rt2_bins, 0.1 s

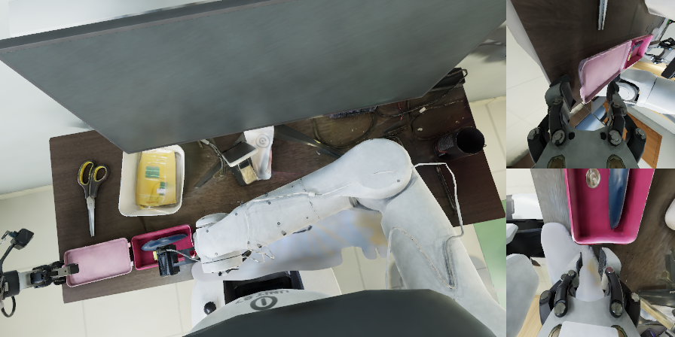R 212 125 29, -1 26 -97, 100 3 0, 29. L 219 477 34, 3 -71 -70, 3 -70 71, 60. Camera 218 -3 902, 19 -4 -98, -20 -98 0

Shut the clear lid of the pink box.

0 128 128 128 128 128 128 193 129 124 128 127 128 127 129
